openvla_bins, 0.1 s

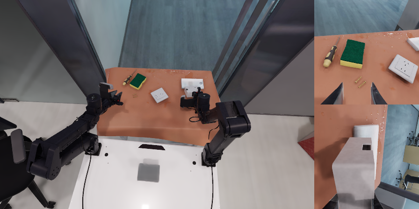R 231 -60 1046, -6 -52 85, 0 -85 -52, 34. L -214 -64 941, 45 -56 70, 89 25 -37, 27. Camera 979, 1 -46 -89

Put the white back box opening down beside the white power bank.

128 129 131 128 128 128 0 128 128 128 128 128 128 86
